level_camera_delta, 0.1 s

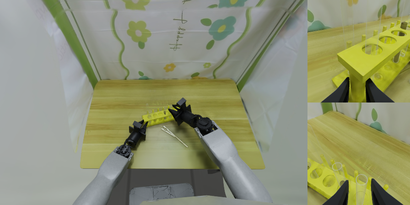R 97 732 381, -62 41 67, 73 0 68, 29. L -51 815 337, 46 20 86, 88 0 -47, 21. Base. Head -5 60. Camera 866, 0 87 50, 100 0 0

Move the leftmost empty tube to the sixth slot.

R517501485500501499501 L500500500500500500492 B500500500
